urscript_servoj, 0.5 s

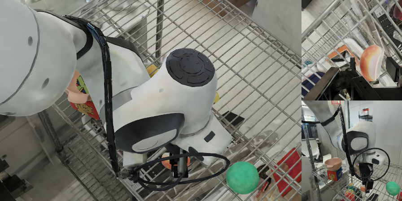R joints 7 47 -13 -103 19 149 22, 633 -63 21, -1 1 -100, 64 77 0, 54. Camera 374 -280 842, 33 38 -86, 75 -66 0
servoj([0.1266, 0.8272, -0.2269, -1.8041, 0.3239, 2.5926, 0.3828])
rq_move(100)

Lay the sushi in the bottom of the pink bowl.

servoj([0.1407, 0.8010, -0.2414, -1.8193, 0.3149, 2.5804, 0.3985])
rq_move(255)
